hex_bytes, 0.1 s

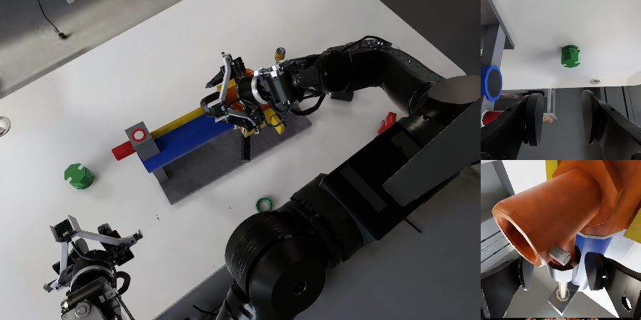R -50 629 387, -71 67 21, 39 63 -67, 68. L -266 630 100, -37 71 60, -85 0 -52, 38. Camera 852, 0 93 37, 100 0 0

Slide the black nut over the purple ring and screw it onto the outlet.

80D7FA8176B98128C0309800800800800800800886
